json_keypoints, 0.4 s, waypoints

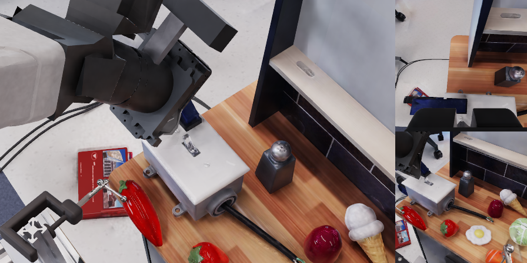R 310 126 82, 60 5 -80, 9 -100 0, 0. Camera 139 -183 625, 30 44 -84, 83 -56 0
{"arm": {"points": [237.3, 119.9, 177.5, 308.8, 135.9, 81.9, 310.5, 116.0, 82.0]}}

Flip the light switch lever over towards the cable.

{"arm": {"points": [239.9, 116.3, 177.3, 311.3, 132.9, 81.8, 313.2, 113.0, 81.8]}}
